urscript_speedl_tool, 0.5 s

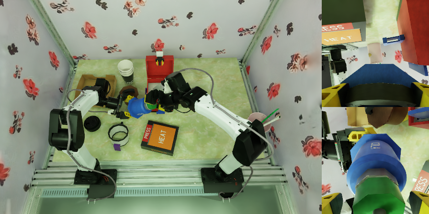R -46 748 438, -76 63 17, 64 76 4, 70. L -143 831 459, 89 46 -2, 9 -13 99, 66. Camera 985, -1 87 49, 100 1 0

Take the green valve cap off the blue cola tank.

speedl(in_tool([0.000, 0.004, 0.001, -0.01, 0.00, 0.00]), a=5) # right
rq_move(255) # right
speedl(in_tool([0.001, 0.000, 0.000, 0.00, 0.01, 0.00]), a=5) # left
rq_move(187) # left
